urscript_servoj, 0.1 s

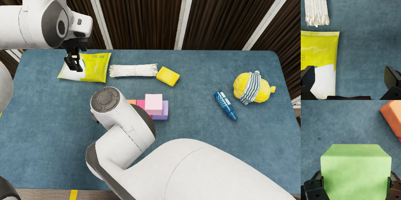R joints 20 8 20 -134 -6 142 -54, 399 77 134, 1 -1 -100, 79 -61 1, 61. L joints -7 18 6 -99 -2 117 47, 645 237 261, 0 0 -100, -100 3 0, 85. Camera 225 -29 858, 39 1 -92, 0 -100 -1
servoj([0.3409, 0.1470, 0.3461, -2.3356, -0.0962, 2.4746, -0.9400]) # right
rq_move(71) # right
servoj([-0.1172, 0.3155, 0.1104, -1.7213, -0.0397, 2.0366, 0.8148]) # left
rq_move(1) # left

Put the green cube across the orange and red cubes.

servoj([0.3116, 0.1865, 0.3614, -2.2755, -0.1052, 2.4447, -1.2020]) # right
rq_move(134) # right
rq_move(0) # left
